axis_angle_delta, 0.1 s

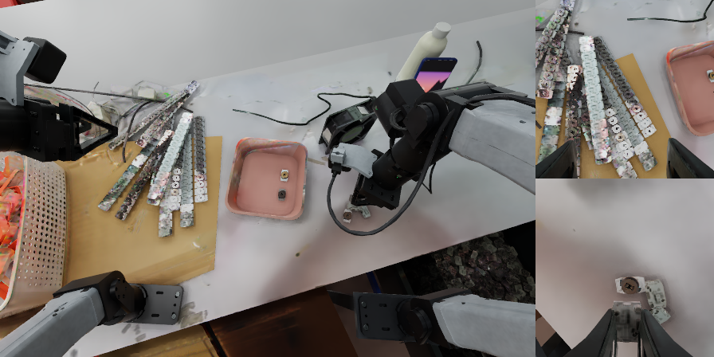R 218 -172 85, -14 23 -96, 90 -37 -23, 16. L 253 270 260, 54 -32 -78, -31 -94 17, 56. Camera 56 -4 554, 39 4 -92, 5 -100 -2

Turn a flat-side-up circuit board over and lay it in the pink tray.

right position: -0.4 2.5 2.9; rotation: 0.64 0.63 -0.43 15.9; gripper: 0.9
left position: 0.4 -3.3 -0.7; rotation: -0.41 -0.59 -0.70 15.0; gripper: 5.2
